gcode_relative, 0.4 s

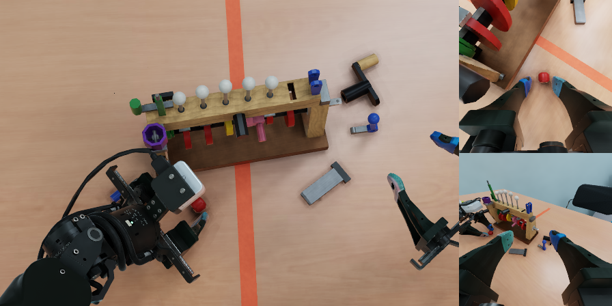R 254 -192 157, 78 61 -10, 62 -78 7, 59. L 252 61 14, 40 -58 -72, -83 -56 0, 33. Camera 40 25 918, 30 -2 -95, -6 -100 0

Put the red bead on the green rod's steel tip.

T1 G91 G1 X0.0 Y0.0 Z0.0 A0.0 B0.0 C0.0 S60.4
T2 G91 G1 X1.3 Y0.0 Z0.6 A0.2 B-0.3 C0.2 S0.0
